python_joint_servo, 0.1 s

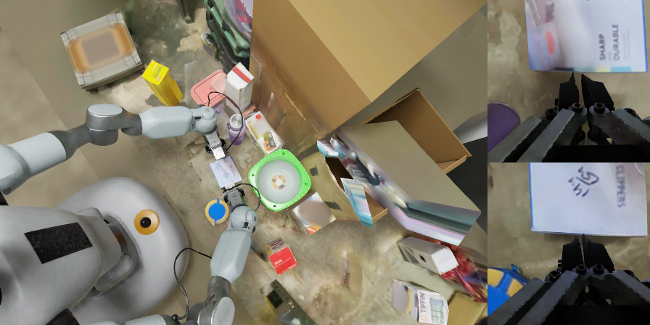R joints -24 64 -43 55 14 -11 -35, 452 -56 52, 12 51 -85, 97 -23 -1, 4. L joints 15 -77 33 -32 14 -5 58, 495 81 60, -7 -35 -93, -98 21 0, 6. Camera 434 -171 1361, 10 13 -99, 81 -59 1
right.servo_j([-0.422, 1.114, -0.742, 0.955, 0.251, -0.192, -0.617])
right.gripper.move(0.004)
left.servo_j([0.268, -1.345, 0.583, -0.566, 0.253, -0.084, 1.014])
left.gripper.move(0.006)

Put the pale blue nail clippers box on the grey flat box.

right.servo_j([-0.414, 1.125, -0.733, 0.963, 0.259, -0.180, -0.623])
left.servo_j([0.279, -1.346, 0.578, -0.587, 0.244, -0.086, 1.010])
